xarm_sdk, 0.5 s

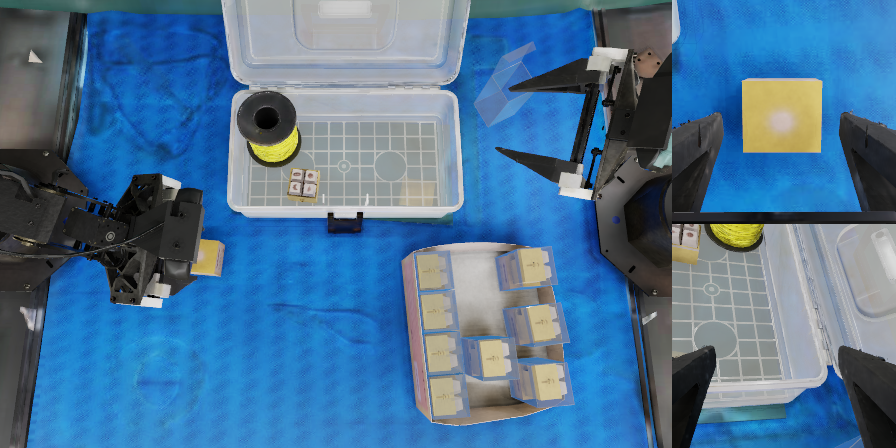R 85 -195 191, 30 85 -43, 93 -16 33, 62. L -50 200 74, -3 -39 -92, -100 8 0, 56. Camera -138 10 678, 20 0 -98, 1 -100 0
right.set_servo_cartesian([85.3, -195.2, 190.6, 142.0, -57.1, 113.4])
right.set_gripper_position(842)
left.set_servo_cartesian([-50.3, 199.7, 73.9, 180.0, -22.9, -94.5])
left.set_gripper_position(757)

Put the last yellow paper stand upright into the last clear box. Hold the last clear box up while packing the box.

right.set_servo_cartesian([174.9, -238.3, 157.5, 177.8, -58.7, 33.2])
right.set_gripper_position(850)
left.set_servo_cartesian([-50.4, 199.7, 74.0, 180.0, -22.8, -94.6])
left.set_gripper_position(765)
